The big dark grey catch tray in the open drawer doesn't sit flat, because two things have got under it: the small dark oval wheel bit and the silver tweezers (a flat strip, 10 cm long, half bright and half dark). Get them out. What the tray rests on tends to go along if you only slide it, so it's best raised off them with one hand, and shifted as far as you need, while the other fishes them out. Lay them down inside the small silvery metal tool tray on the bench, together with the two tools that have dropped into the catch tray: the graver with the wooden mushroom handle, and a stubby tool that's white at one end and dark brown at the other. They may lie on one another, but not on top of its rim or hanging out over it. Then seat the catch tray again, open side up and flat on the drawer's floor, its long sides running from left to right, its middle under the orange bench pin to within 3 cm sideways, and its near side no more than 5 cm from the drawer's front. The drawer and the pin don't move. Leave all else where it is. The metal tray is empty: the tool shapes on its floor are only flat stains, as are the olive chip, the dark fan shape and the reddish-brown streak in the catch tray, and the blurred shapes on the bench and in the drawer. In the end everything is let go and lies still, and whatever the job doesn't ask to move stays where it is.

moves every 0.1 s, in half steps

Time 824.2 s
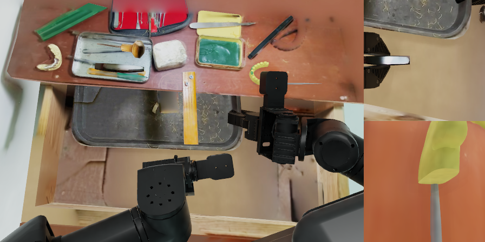C584 R549761274478594524597522505018e634673221 L513757238508600501512500401017e447665197

Re509498512 L443418545513506494490
L438416558513508494490e444438478
L433416567511508498490
L436416570509506499490
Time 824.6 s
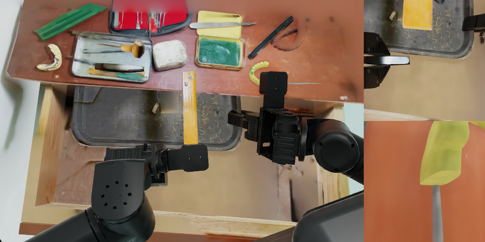C584 R549761274478594524597522505017e635673222 L499740248511599507507506400017e434651193

R503496492 L440416576506506500490
R504490484 L443416581506506502490
R501490456499502502490 L447418587503506503490
R503496433 L447422592501504504490
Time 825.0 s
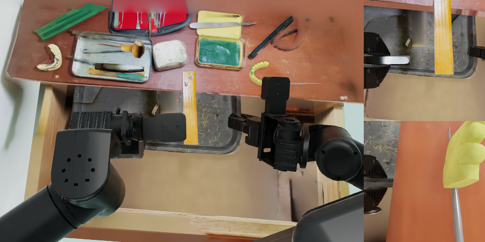C584 R548759270477594525597523504017e636672218 L488724262511599506502506400017e430643198

R503502405497500501490 L450426601500504506490
R501504392 L456432603500506506490
R500504389496500501490 L456442609498506506490
R499506393495500502490 L453452611496506505490
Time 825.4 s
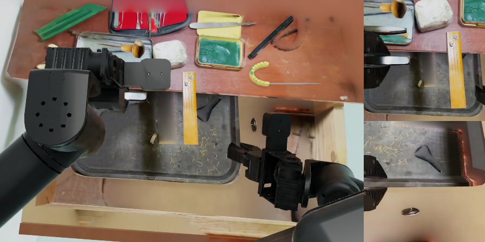C584 R547758251475593525597525504016e638668208 L480712282507600502496502400017e431640211

R499506415 L451466612497506503490
R501508428 L449476609497506501490
R504510455 L462498574
R504510472498502499490 L476514542500500500490
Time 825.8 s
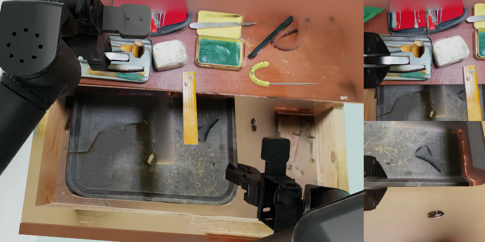C584 R546759240473593524596526503015e638666202 L472710299507600500493500400017e434638223

R507508488 L491530514
R507506492 L496534505
R508504495 L501524498
R508504495e505502510 L501510498
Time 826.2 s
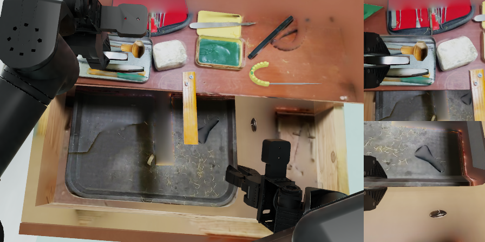C584 R546759239473593524596527502015e638665202 L471715301507600499493500400017e436639224

R508504496e505502510 L500500500
R507504498
R505504498
R504504499
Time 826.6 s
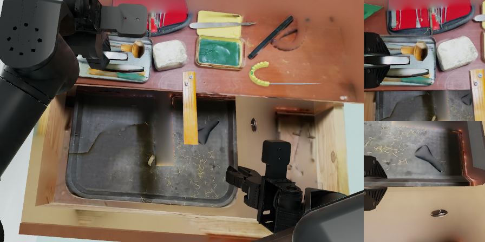C584 R546759239474593524596527503015e639666202 L471715301507600500493500400017e436639224

R504502499
hold
hold
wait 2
R500504500 L502500501500500500514
